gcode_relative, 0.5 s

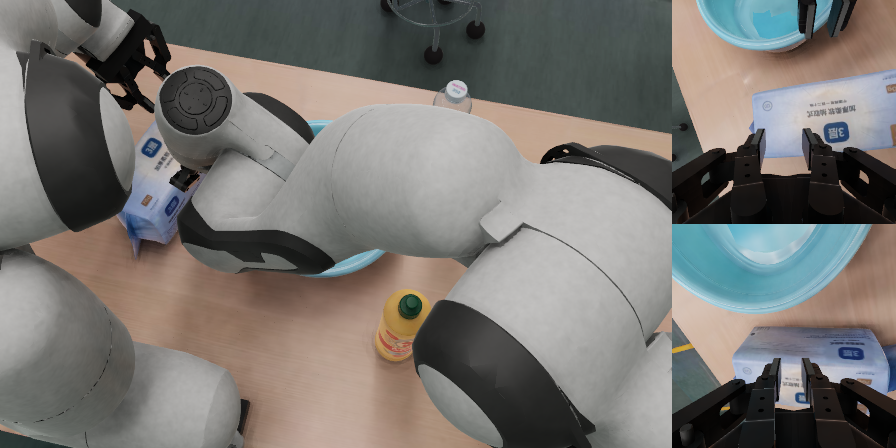R 360 290 173, 27 21 -94, -92 34 -19, 20. L 442 385 184, 3 -38 -92, -89 40 -20, 34. Camera -59 11 1061, 37 8 -92, 21 -98 0

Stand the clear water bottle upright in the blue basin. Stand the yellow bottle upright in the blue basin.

T1 G91 G1 X-24.0 Y-46.6 Z29.7 A-2.1 B1.8 C4.1 S85.0
T2 G91 G1 X18.5 Y-67.6 Z17.5 A0.3 B1.7 C-1.4 S85.0
